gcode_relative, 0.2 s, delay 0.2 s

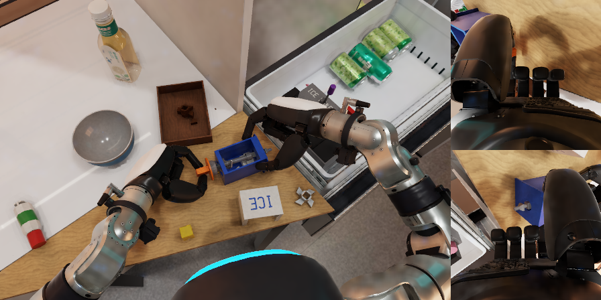R 307 -103 65, -13 92 -37, 99 13 0, 53, tips -66 65 189, -70 136 195, -56 85 122, -74 95 117, -93 101 109. L 296 11 32, 7 -84 -53, -100 -8 -1, 12, tips -24 -80 192, -25 -114 197, -29 -83 134, -49 -88 131, -70 -93 128. Camera 72 19 630, 40 -10 -91, -25 -97 0

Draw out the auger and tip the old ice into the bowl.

T1 G91 G1 X0.0 Y0.0 Z0.0 A0.0 B0.0 C0.0 S37.9
T2 G91 G1 X-5.8 Y9.8 Z-1.0 A1.6 B0.6 C2.0 S0.0
